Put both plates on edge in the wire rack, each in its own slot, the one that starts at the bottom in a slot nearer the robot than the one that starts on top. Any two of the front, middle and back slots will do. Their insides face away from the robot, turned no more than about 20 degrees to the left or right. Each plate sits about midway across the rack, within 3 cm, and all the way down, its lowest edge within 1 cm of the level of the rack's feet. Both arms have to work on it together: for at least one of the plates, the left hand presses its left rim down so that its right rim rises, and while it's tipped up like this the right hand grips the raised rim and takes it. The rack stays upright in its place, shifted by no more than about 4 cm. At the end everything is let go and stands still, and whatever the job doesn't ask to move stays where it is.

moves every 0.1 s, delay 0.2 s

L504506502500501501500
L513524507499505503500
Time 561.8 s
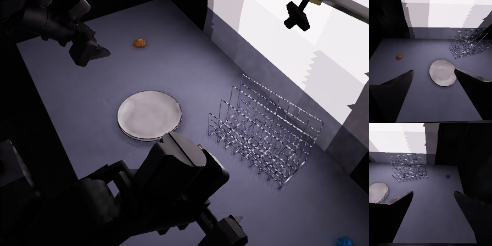C551 R511635318565566537553496415087 L448633417563568538554497416086

L521546512497510505500
L525566515496514505500
L521577514496516505500
L514579511495516504500
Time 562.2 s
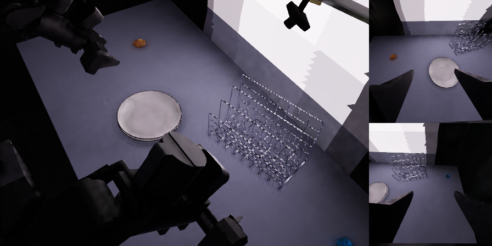C551 R511635318565567537553496415087 L453645420563571530547496412086

L507572506495515502500
L501557502496512501500
L499536499498508500500
L499514500
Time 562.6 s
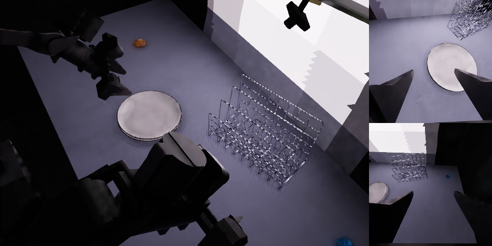C551 R511635318565567537553496415087 L457672424564575514530492405086

L500503500
hold
hold
hold
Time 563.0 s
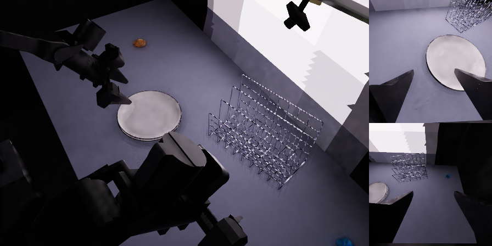C551 R511635318565567537553496415087 L457681424565575508523490403086

R500501505501500501500
R499503519502499505500
R497506538504498509500
R493510557505498513500
R485517571505497517500
R475522582504497519500
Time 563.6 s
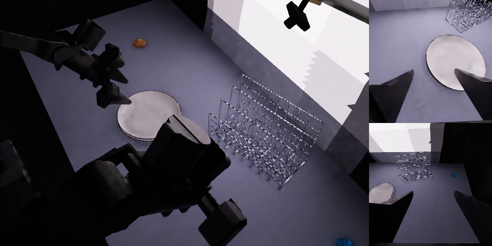C551 R510637328558571540554503416087 L457681424565575508523490403086

R464528587503498519500
R453532587501499519500
R445536580499500517500
R441536569498500515500
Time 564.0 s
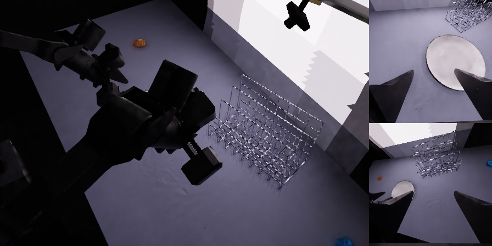C551 R498647361538581544554519418087 L457681424565575508523490403086

R444533555497500512500
R455526539497501509500
R472517522498501505500
R489507509
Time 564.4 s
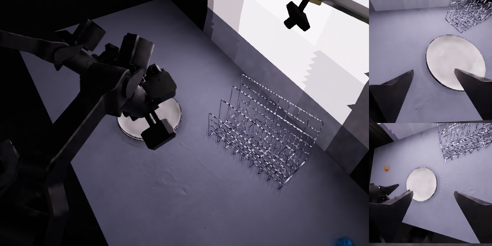C551 R475661386522589540549525417087 L457681424565575508523490403086

R498500502
R501498500
hold
hold
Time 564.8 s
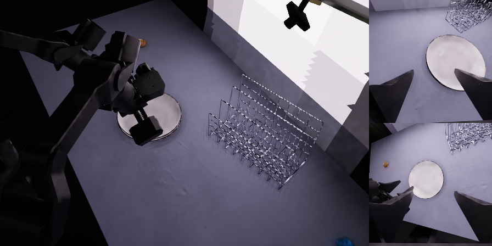C551 R470664390520590539548526416087 L457681424565575508523490403086

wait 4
R499500502501500500460 L501503499500500500460
R497500504501501500460 L501506500500499500460
R495500505501502499460 L501507500500499500460
R495500506501502499477 L500507500500500500460
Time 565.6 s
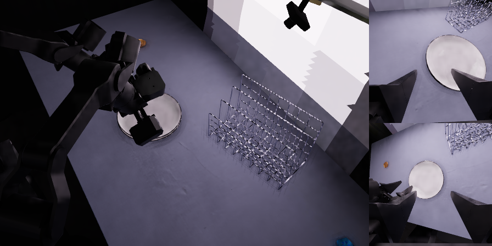C551 R470664390520590539548526416061 L457681424566575508523490403062

R495501507501503499500 L500507500500500500470
R494501507 L500507500500500500481
R496500505 L500505499
R496500504501501499500 L500506500
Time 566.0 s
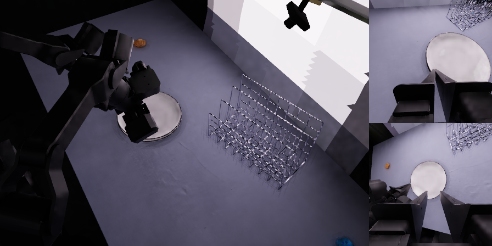C551 R468664392522589540546526415025 L457684424566575508524490403000

R496500504501502499500 L500508499
R496501504 L500508500
R497500504501502500500 L499508500
R498500503 L498509500
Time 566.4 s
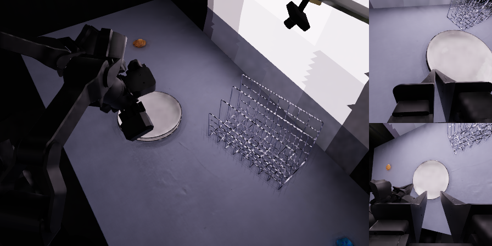C551 R466664394524588540545527415026 L458685424566574509523491403000

R498501503 L498510499
R497500503 L498510499
R498500502500501500500 L497509500
R499500501 L497509499
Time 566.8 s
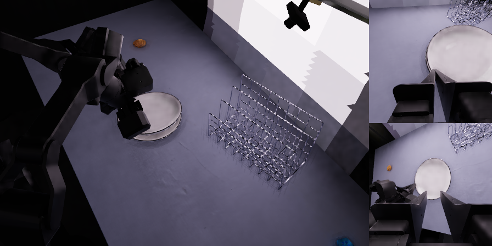C551 R465664395525588540543527414026 L459687424567573508522490403000

R499500501 L497510498
R498500502501500499500 L497510499
R499500502 L498510499
L497511498
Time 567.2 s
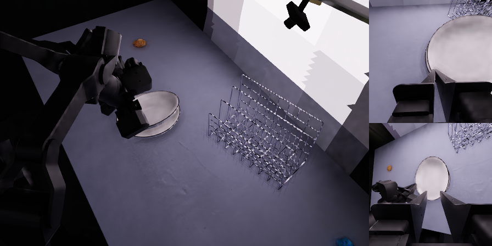C551 R464664396525588540543527414026 L458688424568573509523491403000

L497511498
L496511498
L496511499
L496511499
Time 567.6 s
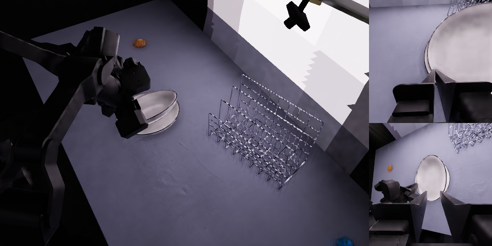C551 R464664396526588541543527414026 L459689424568572509522491403000

L496509498
L496508497
L496506497
L497505498
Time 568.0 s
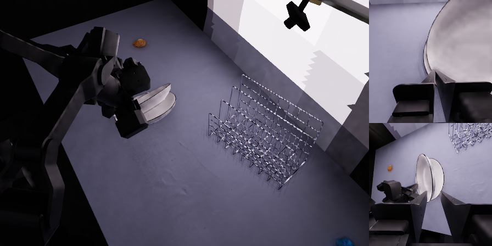C551 R464664396526588541543527414026 L458691425568573509523491403000

L498505498
L498504499
L498505498
L498505498
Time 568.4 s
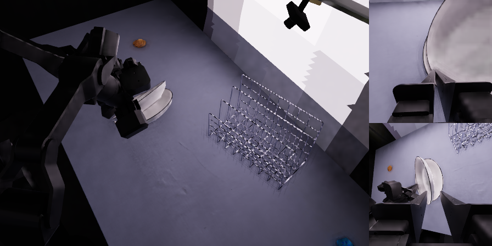C551 R464664396526588541543527414026 L458692425567573509523491403000

R500500503497498499500 L498504498
R500501507495495499500 L497505498
R501503509493493498500 L497505498
R501505510492492498500 L498505497
R502507509495494498500 L498505498
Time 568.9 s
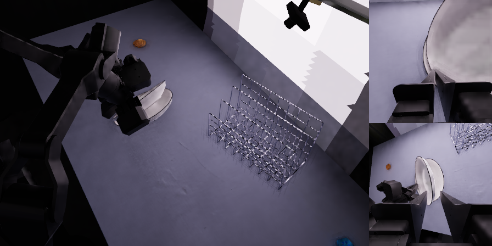C551 R464664397526589539545524414026 L458692425567573509523491403000

R502508507498496499500 L498505498
R502508504 L497505498
R502507503 L497505498
R501507504 L497505498
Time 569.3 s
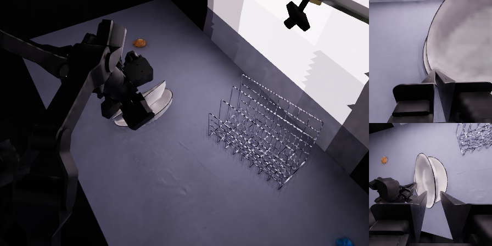C551 R464667400524591535553517417026 L458692425567573509523491403000

R502509504 L498505498
R501506503 L498505498
R501506502 L498505498
R501505503 L497505498
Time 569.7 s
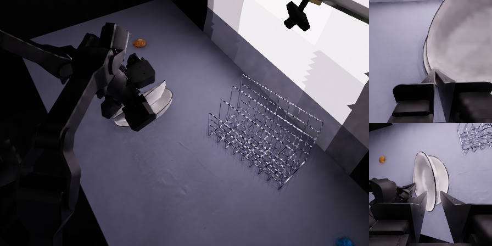C551 R465670402524591534553517417026 L458692425567573509523491403000

R501507503 L498504498
R501505503 L498505498
R501505502 L497505498
R500505502 L498504498
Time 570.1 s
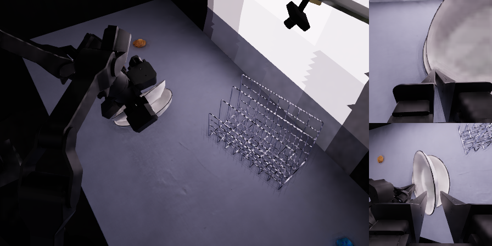C551 R466672403524591534553517417026 L458692425567573509523491403000

R501505502 L498505498
R501505502 L498504499
R501505502 L498504499
R501504502 L498504498
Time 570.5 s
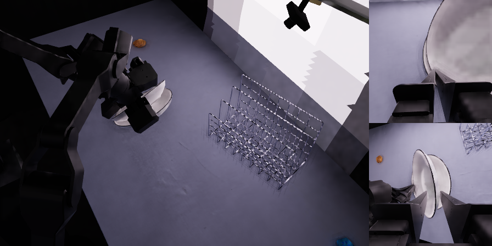C551 R466674403524591534553517417026 L458692425567573509523491403000

R501505502 L498504499
R501503502 L498505497
R501502499500500500474 L497505498
R502502497499500500474 L497505498
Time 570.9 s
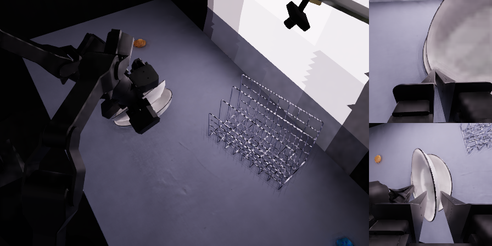C551 R467675404524591534553517417026 L458692425567573509523491403000

R500501498499500500488 L498504497
R499501499500499500494 L498505498
R500501498500499500494 L498505497
R500501498500500501494 L498505497
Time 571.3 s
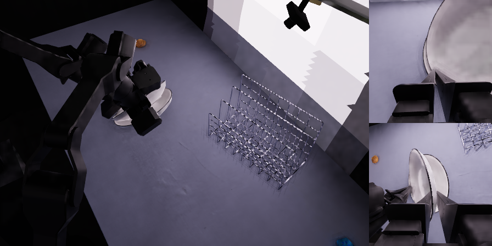C551 R468676403525591533553516416007 L458692425567573509523491403000

L498505498
L497506498
L498505498
L498505497
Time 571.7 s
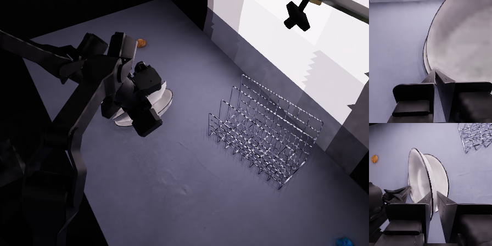C551 R468677402524591533553516417006 L458692425567573509523491403000

L498505497
L498505498
L498505498
L498505498
L495501502499499502500
L493497505499498501500
L492494507500497501500
L493493508500497500500
R501498500 L494491508501497500500
R501496500 L493491508501497499500
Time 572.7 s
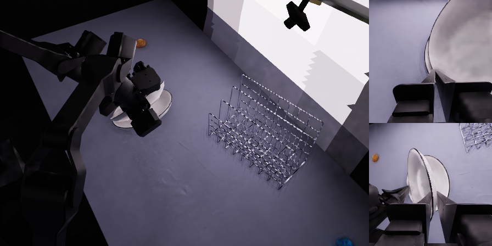C551 R467676402523591533553517417006 L456690426566575510526490404000

R500496500 L492490509501497499500
R499496500 L493490509501497500500
R499496500 L493492508500497500500
R499489499 L488484509503497498500
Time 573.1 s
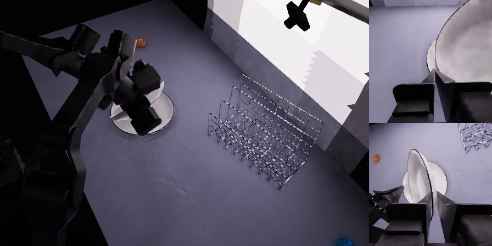C551 R467675402523591533553516417006 L453686430566574514530491405000

R499483498 L483476510505497497500
R499485498 L484478506505498498500
R500490499 L488485500505500498500
R500494499501501500495 L490489497504500498500
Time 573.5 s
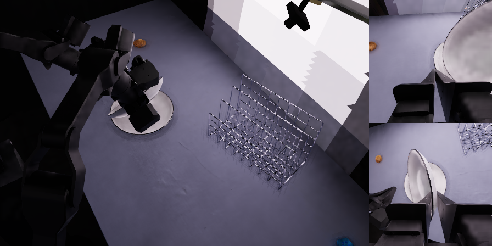C551 R467671402523592533553516417006 L448679434567571520534495406000

R500494499 L490489498504500498500
R501493498501502501495 L490489498505501498500
R500493499 L491489498505501498500
R499493499 L493491498504501498500
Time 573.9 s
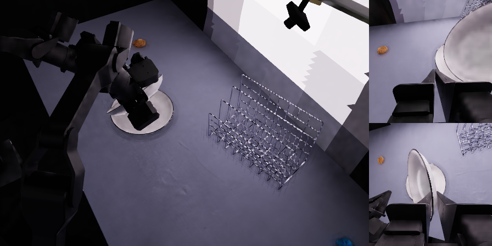C551 R467669401523591533552517417005 L444674433569568524534499406000

R500495498501503501495 L493491497504501498500
R502495497501504502495 L491491496506501498500
R502495497501504502495 L490490495507501498500
R502494497502504502495 L490490495507501498500
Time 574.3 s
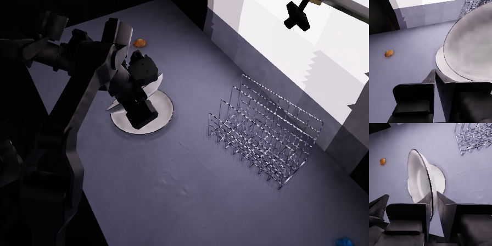C551 R467667401523592533550518415005 L441671432571564528533504406000

R502494497502504502495 L490490495507502498500
R502495497501504501495 L492491495505502499500
R503494496502505502495 L495491493506503499540
R503492495502507504495 L497490491508503498540
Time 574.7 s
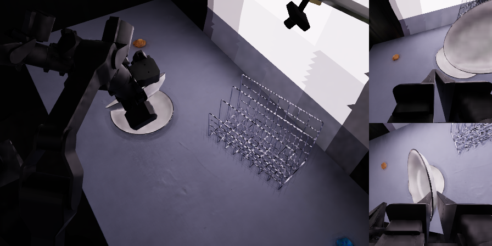C551 R467665400522592533545521413005 L437667430574559532531512406000

R503491494503508504495 L498489490509504498540
R504491495503507503495 L498491491509504498536
R503494494502507504495 L501492491508504498518
R503492494502507504495 L506493489507505499509
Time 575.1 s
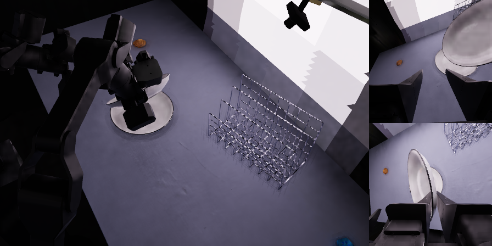C551 R468662398521592533536525410005 L436663426577554535527522406052

R504492493503508504495 L508492489507505499500
R504491493503508504495 L507493489507505499500
R502494495502506503495 L505496492505504499500
R501494496502505503495 L506495492505504499500
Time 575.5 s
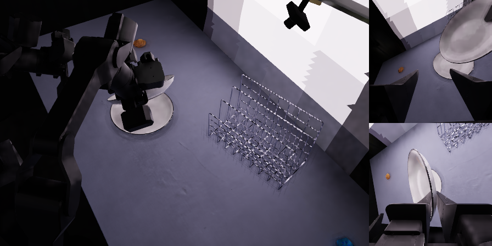C551 R469659396520592534525529408005 L437660422580549534521530407066

R501493496502505503495 L508495491505504499500
R502493495502506504495 L509494489505505499500
R503493494502507504495 L508495489505505499500
R503493494502507503495 L509494489505505498500
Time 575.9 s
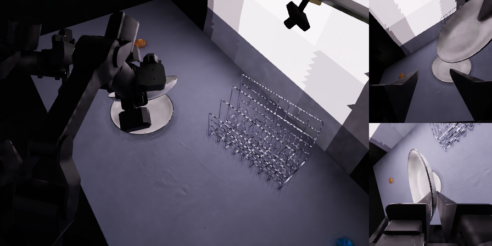C551 R470657394519592534516532407005 L440658418583545533516537408066

R502495496502505502495 L506496492504504499500
R501494496502505503495 L506496492504504499500
R502494495502505503495 L506495491504504498500
R502493494502506503495 L508494488505504498500
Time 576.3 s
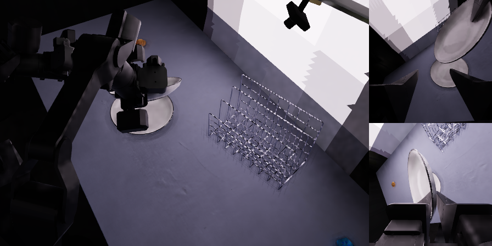C551 R471655392518592535507534406005 L443656415586541530511542410066

R503494494502506503495 L507494488505504498500
R502494495502506503495 L507494488505505498500
R501495495502505503495 L506495491504504499500
R501495495502505503495 L506495490504504499500
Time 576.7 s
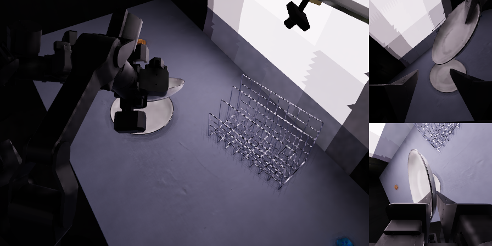C551 R472652390517592536498536407005 L446654410589537528507548412066

R502494495502506503495 L506494488504504498500
R503494495502506503495 L506493487505504497500
R502493494502506503495 L506494488505504498500
R502493494502506503495 L506494488505504498500
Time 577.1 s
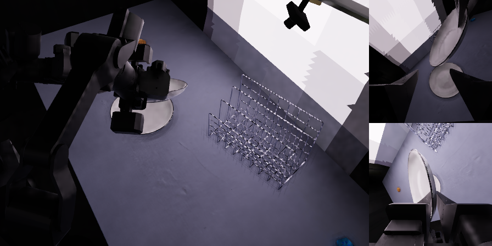C551 R472651389516592536490538408005 L448652407591534524504552414066

R501495495501506503495 L505494489504504498500
R501495495501506503495 L505494488504504497500
R501495495502505504495 L504495488504504498500
R502494495502506504495 L504494486504505498500
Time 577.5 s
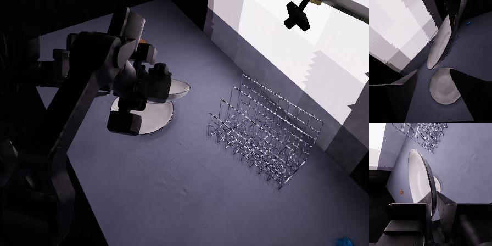C551 R473648386515592536480539410005 L450650401594529520500557418066

R502495494502506503495 L504493487504504497500
R501494494502506503495 L504492487504504497500
R501495495502505503495 L504494487504504497500
R502494494502506503495 L504493488505505497500
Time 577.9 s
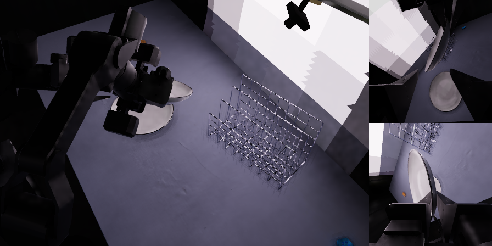C551 R474646384513592537471540413005 L452647396596524516498562421066

R502494494502507503495 L504493488505504496500
R502494494502507503495 L504492487505504496500
R501493493502506504495 L504493486504505496500
R501494493502506504495 L504493488504504497500
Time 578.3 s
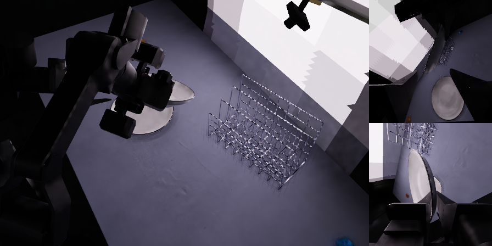C551 R474644382513592538463540416005 L453645392597519512496566425066

R501495495502505502495 L503495491504503498500
R501495495502506503495 L504493491504503497500
R502494493502507504495 L504492491505504495500
R501493492502508505495 L505491489506505494500
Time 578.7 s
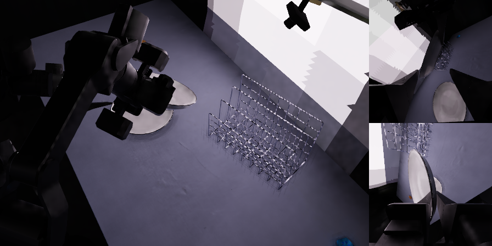C551 R475642380512591539454540421005 L454642387599514507495571430066

R501492491502508504495 L505492489506504495500
R501495494502505503495 L504494491504503497500
R501492491503509505495 L507491491507505494500
R502490486504514508495 L510486490511506490500
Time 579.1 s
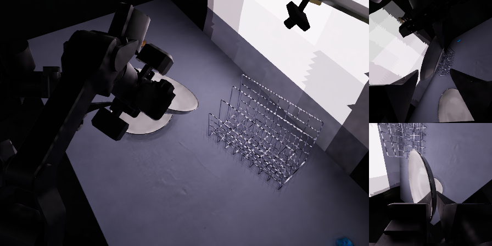C551 R476639377511591540443539427005 L456639383600506502497576435066

R501488483505516509495 L512484490514507487500
R501488483505515509495 L512486492514506488500
R500490486504513508495 L510488494514504489500
R500491487503512507495 L508490493513504489500
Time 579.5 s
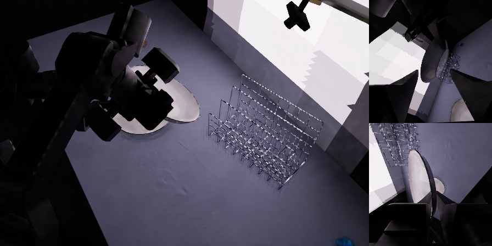C551 R477635372510590543428536441005 L460635380600493494503585447066

R500494491502508505495 L504493495509503492500
R501496495501505503495 L502498497505502496500
R501497497501504502495 L501500499503501498500
R501497497501504501495 L501499499503501498500
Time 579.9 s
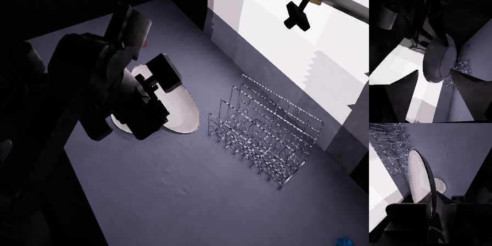C551 R477632367508589544417531453005 L463631378597481487512591460066

R500497496501504501495 L501498499503501498500
R500499498
hold
hold
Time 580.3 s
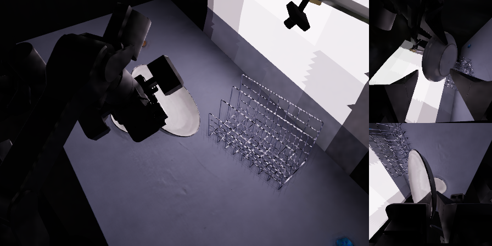C551 R477631366508589545414529457005 L464631378597479485514592463066

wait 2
L503499499501499499494
L506497498502498499494
L506496497
L506496497502498499500
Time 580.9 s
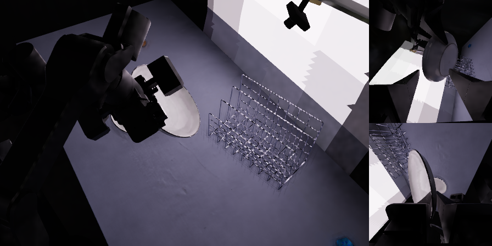C551 R477631366509589545414529458005 L464631377597478485515592464059

L506497497
L504498499
L504498499
L504499499
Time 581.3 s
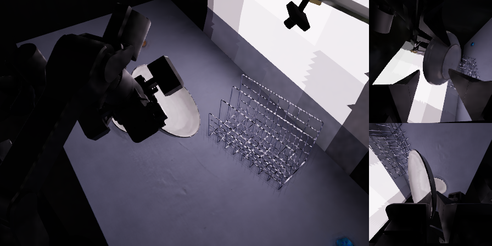C551 R477631366509589545414529458005 L467629376597478487517593467060

L504499499
L504500499501499500500
L504498499
L504498499
